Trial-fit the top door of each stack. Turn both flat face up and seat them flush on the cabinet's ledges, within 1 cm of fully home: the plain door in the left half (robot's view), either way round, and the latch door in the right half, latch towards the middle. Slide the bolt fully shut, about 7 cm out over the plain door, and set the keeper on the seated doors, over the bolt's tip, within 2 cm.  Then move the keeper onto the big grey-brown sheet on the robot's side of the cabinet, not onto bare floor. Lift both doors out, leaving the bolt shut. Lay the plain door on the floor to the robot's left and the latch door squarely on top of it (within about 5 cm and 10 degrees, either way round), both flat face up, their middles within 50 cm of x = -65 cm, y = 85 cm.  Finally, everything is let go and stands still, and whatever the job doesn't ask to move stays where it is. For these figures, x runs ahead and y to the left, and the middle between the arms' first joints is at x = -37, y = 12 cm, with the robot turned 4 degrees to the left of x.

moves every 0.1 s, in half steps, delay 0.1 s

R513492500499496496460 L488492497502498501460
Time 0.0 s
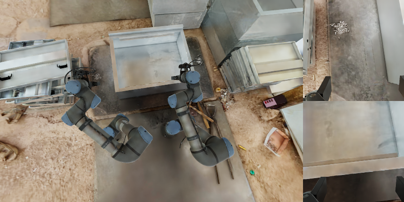C572 R569745379497589546600499508087 L398743360494588548599501510087

R525486499498490493460 L478484491506494502460
R557468498496480484460 L453464482512490503460
R578458498494474477474 L436452475517486507472
R607440496492464469490 L412434466522480509488
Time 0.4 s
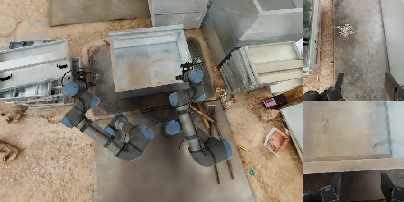C572 R575742379499590544598493516050 L392739358491585551599501515051

R618434495492460464500 L403426461526476510500
R629428494490456462500 L395418459526474510500
R626428495490456462500 L395420459526476510500
R628428496490456462500 L393420459526476510500
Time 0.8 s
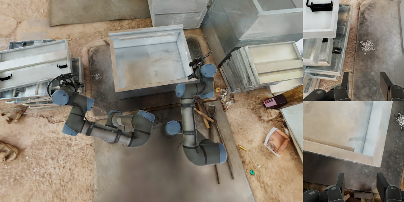C572 R597730378509591540587473541044 L374726351478575562595504530043

R628428496490456462500 L393420459526476510500
R630432496490456464500 L393420459526476510500
R632434499488456463500 L393420459526476510500
R635442502485456464500 L403428461525478507500
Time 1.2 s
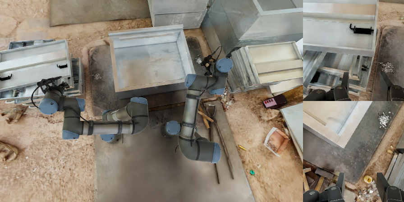C572 R620717377520590539564458565044 L355711344464563569589503545043

R636448504483458464500 L416436465521480506500
R640456505481458465500 L440456476515486504500
R641460508479458465500 L457468483511490505500
R643464510477458466500 L481486492505496504500
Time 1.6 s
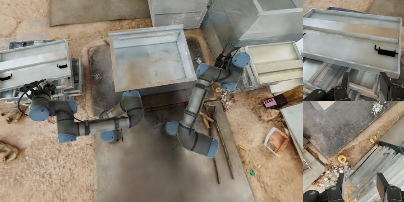C572 R645707378530589536533455583044 L341701338453552571584500555043

R644464513477458466500 L491494495
R642464512477460466500
R643464510477458466500
R643464510477458466500
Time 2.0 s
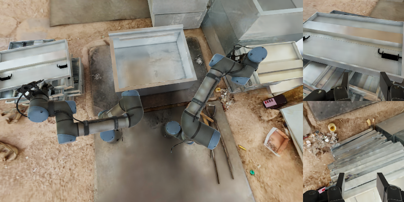C572 R671701380540586532500465594044 L339700338452551572583500556043

R645464511478458467500
R644464513478460467500
R644464513477460466500
R628468512478462469500
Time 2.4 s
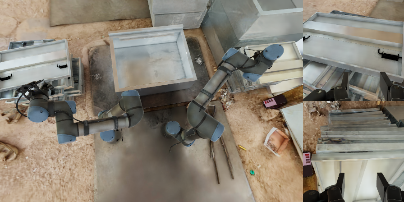C572 R698694382549581532470482594044 L339700338452551572583500556043

R614472510481466472500
R581482507489476480500
R557486504491484487500
R527494501497494495500
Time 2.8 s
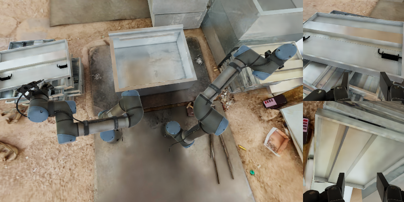C572 R717689384556576534450498587044 L339700338452551572583500556043

R510498501
hold
hold
hold
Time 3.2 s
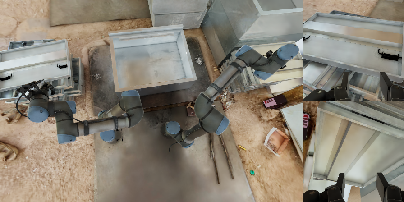C572 R719689384556575534449500586044 L339700338452551572583500556043

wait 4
R507510496500502500500 L490506505499492498500
R515522490500506500500 L481514509497486495500
R534550477501512502500 L457532521497470489500
R547570468503518503500 L441542524496460486500
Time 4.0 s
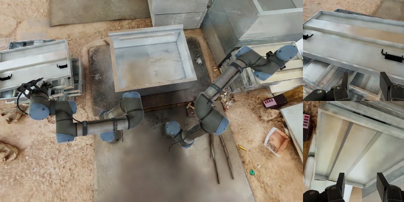C572 R721691383557575533451499587044 L337701339448552568579500561043

R563596456507524506500 L420556537495444482500
R568606451507528506500 L412562539493438481500
R573614448507528506500 L406568545493432479500
R573614450507528506500 L404566543493432479500
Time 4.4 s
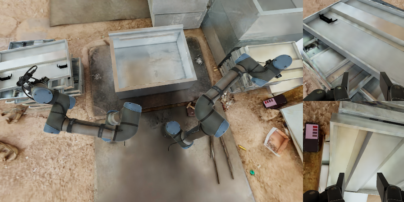C572 R731708375559576527464495593044 L322711345435561545554495584043

R566610459505524506500 L406566544493432479500
R556600466505522506500 L407566542492432479500
R539586482501514504500 L409564542491434481500
R528578491501508502500 L409564542491436481500
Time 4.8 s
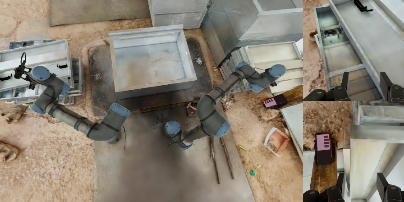C572 R742727368560577521478490597044 L305723353431571513512495599043

R516560501 L423564534494446484500
R512552501 L436564527496454486500
R507536504 L458562515496472491500
R504528501 L471558508497482495500
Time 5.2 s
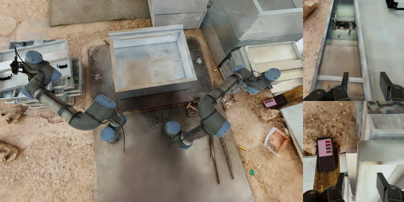C572 R745737368560577520481490598044 L291734359438578488479499598043

R502514501 L485550500499494498500
R502508501 L488546499
L494532498
L497524497
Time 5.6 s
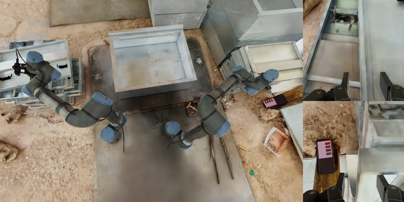C572 R745739368560577520481490598044 L288743360440579484474500597043

R502504501 L499512498
R502504501 L499508498
hold
hold
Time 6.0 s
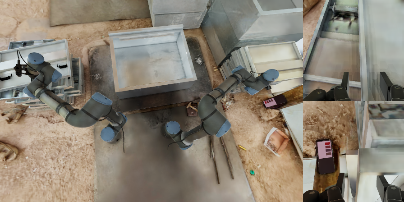C572 R746739368560578520481490598044 L288745360440579484474500597043

hold
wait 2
R500500500500500500460 L500500500500500500460
R500500500500500500460 L500500500500500500460
R500500500500500500460 L500500500500500500460
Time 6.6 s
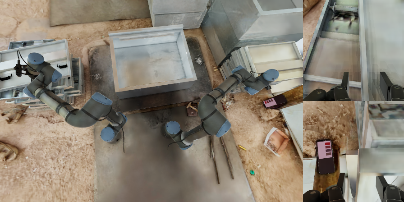C572 R746740368560578520481490598034 L288745360440579484474500597035

R500500500500500500475 L500500500500500500473
R501500498500500500490 L500500500500500500488
R500500500500500500493 L500500500500500500493
R500500500500500500493 L500500500500500500493
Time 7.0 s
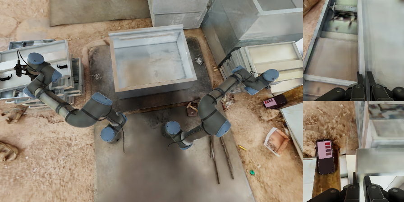C572 R746740368560578520481490598007 L288745360440579484474500597007

R500500500500500500493 L500500500500500500493
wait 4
R500492500498500501493 L501496496
R502484501497500503493 L502492492496500499493
R506462502493500508493 L505486483
R510446503491498510493 L508480473494500498492
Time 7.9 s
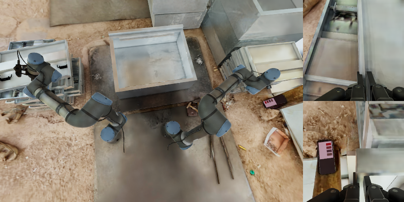C572 R746738368558579519481491598007 L288745359441579483474501597007

R510426503487498515493 L509480461496500501492
R508422502485498516493 L512480451494500500492
R496418501487500517493 L515486442
R484426497489500516493 L518490439
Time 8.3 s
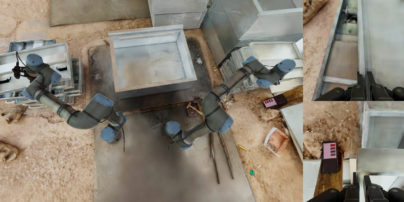C572 R747725369550586512481497598007 L289742352441579481474505597007

R456440493492502512493 L518494437
R438452490495504509493 L518494439
R413470483499504504493 L515498442504500501492
R402472478500506500493 L516504446
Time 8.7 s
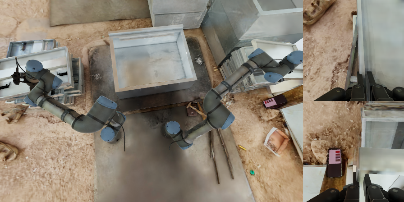C572 R739716367544590507482501598007 L293742341441579480474505596007

R390482476 L513510456506500502492
R390482478501506498493 L512512466506500502492
R388486478502506501493 L507510477506500502492
R388484478502508499493 L504506485
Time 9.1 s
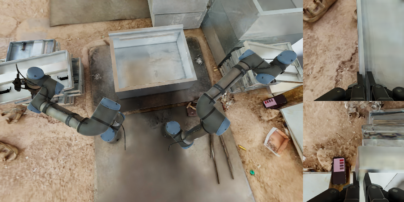C572 R720713363543590505486501599007 L295745333441579483474502597007

R390490476501506498493 L502500494
R394496478499504496493
R408510481502504494493
R420522483503504490493
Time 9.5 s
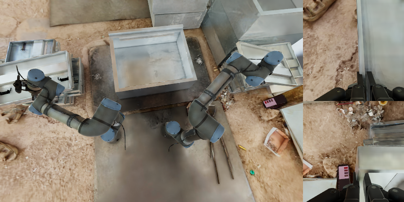C572 R701713359544590504489501599007 L295745332441579483474501597007

R441544487506502487493
R457554490507500483493
R473564494511500482493
R478566496514502481493
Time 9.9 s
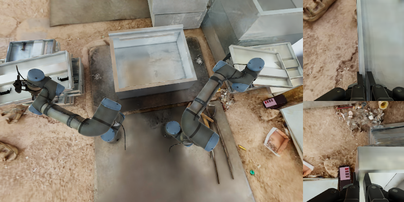C572 R690722357551586506491499600007 L295745332441579483474501597007

R485560496513502483493
R488554497511502484493
R493536496507500490493
R494526498507500492493
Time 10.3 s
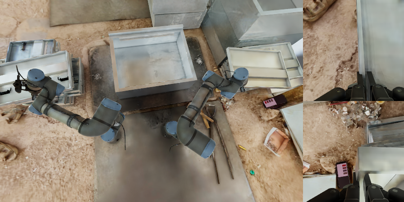C572 R688733356560579511491493599007 L295745332441579484474501597007

R496508499
hold
hold
hold
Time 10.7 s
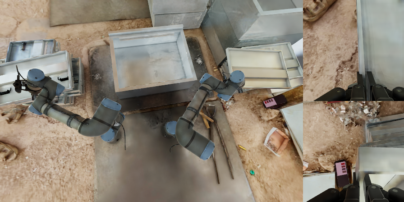C572 R687735356562578513491491599007 L295745332441579483474501597007

R498498499500500500540 L500500500502500501540
R500500500500500500540 L500500500502500501540
R500500500500500500540 L500502500502500501540
R500500500500500500536 L500506500500500500538
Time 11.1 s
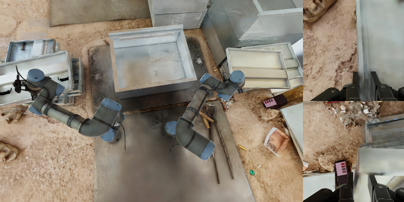C572 R687735356562578513491491599027 L295744332440579484474500597025

R500500500500500500524 L500506500500500500525
R501500498500500500511 L500504500500500500513
L500504500
L500506500
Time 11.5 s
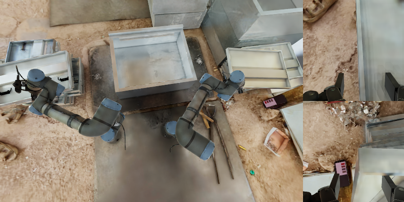C572 R687735356562578513491491599057 L295744332440578484474500597056

L500504500
L500504500
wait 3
R502500501502500501500
R504500501504500501500 L500502500504500501500
R518502501518502501500 L500502500516500503500
R529504502530504503500 L500498500529498508500
R549506502549506504500 L500496500548498514500
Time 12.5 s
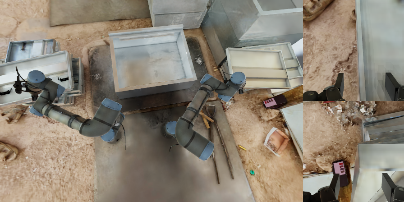C572 R689735356562577518492484598057 L295745332439579489474494596057

R559506505559506505500 L498496499560498517500
R570506504569508506500 L499494498570498518500
R572506504573508507500 L498494499572498519500
R578508504575506507500 L498494499573498521500
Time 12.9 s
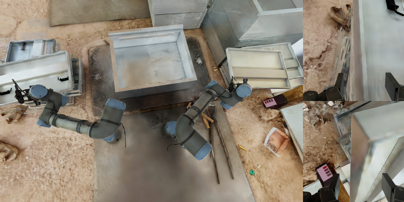C572 R700735357561566543497447585057 L295745332431571517475456586057

R582510503575506507500 L498496501573498521500
R588510505575502507500 L499496502572496519500
R590510505575502507500 L499498504572496519500
R594512506575498507500 L499500504572498519500
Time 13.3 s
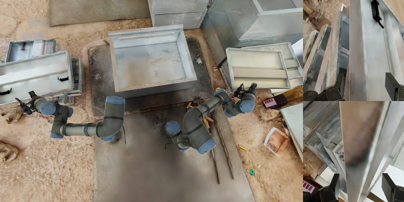C572 R715736358560541568501414551057 L294744332423547543482419556057

R596510507575498507500 L499502504574498519500
R593510510567498507500 L496502505566498517500
R586510512558498507500 L495504509558498515500
R572510519540498505500 L490506512540500512500
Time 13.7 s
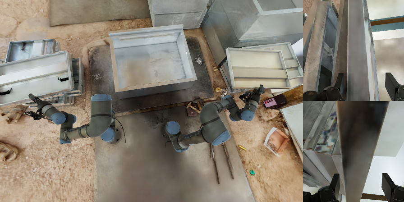C572 R732738359558509581505400508057 L294744333418515556493402516057

R562508522529498502500 L490506512529500506500
R545506525512500501500 L490504512513500504500
R535506525 L491502510506500502500
R522504519 L496500507
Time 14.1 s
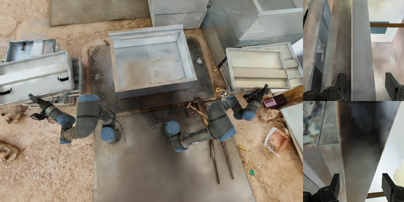C572 R742738363558496582506401491057 L292745335418502557497400499057

R517504513
R508504507500500500460 L500498500500500500460
R505504506500500500460 L500498500500500500460
R501504502500500500460 L500498500500500500460
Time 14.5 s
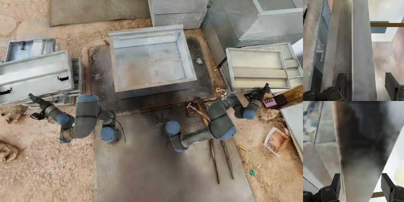C572 R744739365558496582506401491047 L292745335418502557497400499049

R501502502500500500461 L501498502500500500460
R499500502500500500471 L501498502500500500470
R499500502500500500471 L502498501500500500470
R501500502500500500471 L500498500500500500470
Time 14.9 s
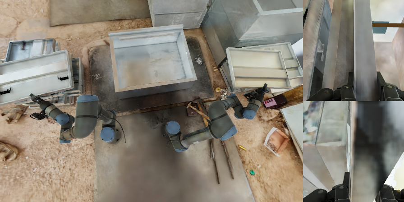C572 R744739365558496581506401491030 L292745335418502557497400499030

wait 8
L499484502496500501490
L498470506490500499490
L497436512478500496490
L495414517469502491490
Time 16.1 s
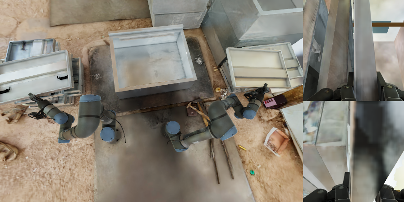C572 R745739365558496581506401491030 L291741336418505557496400503030

L492382527459502490490
L488370534453502489490
L487366546451502488490
L482368553450502485490
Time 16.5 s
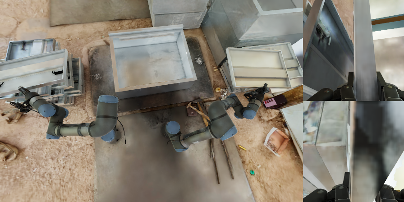C572 R745739365558496581506401491030 L289721341419525554490405528030

L480376567452502486490
L476380574450502487490
L473392586451502488490
L471396592450502487490
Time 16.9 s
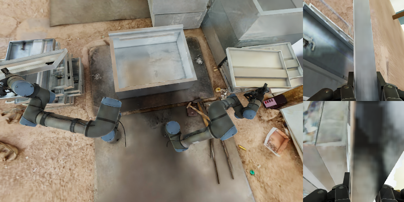C572 R745739365558496581506401491030 L286697353423547543482419556030

L483400589451502488490
L493402581451504490490
L524406559454510493490
L546410543456516493490
